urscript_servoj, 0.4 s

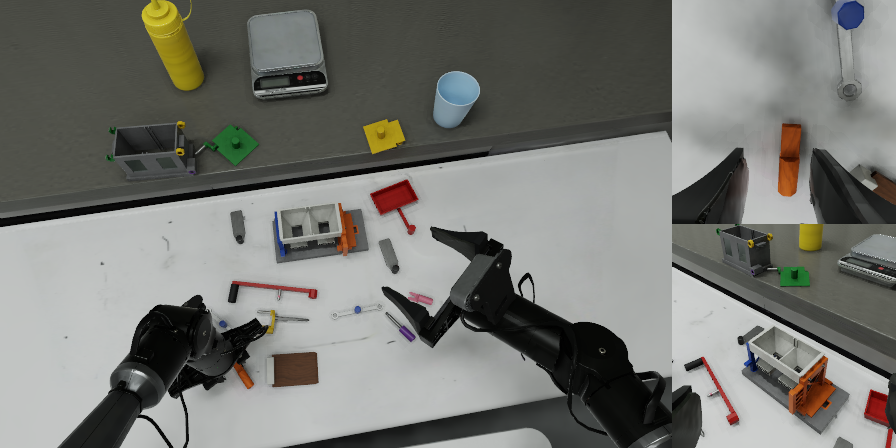R joints 10 68 -37 93 29 -106, 319 -130 232, 69 62 -37, 66 -75 -1, 99. L joints -24 99 -55 -9 55 -47, 246 166 41, -13 -6 -99, 51 -86 -1, 32. Camera 161 1 794, 38 -5 -92, -14 -99 0
servoj([0.1790, 1.1841, -0.6517, 1.6299, 0.5030, -1.8517]) # right
rq_move(2) # right
servoj([-0.4268, 1.7274, -0.9671, -0.1615, 0.9632, -0.8253]) # left
rq_move(174) # left

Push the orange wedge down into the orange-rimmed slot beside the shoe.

rq_move(0) # right
servoj([-0.4424, 1.7593, -0.9370, -0.1707, 0.8839, -0.8200]) # left
rq_move(173) # left
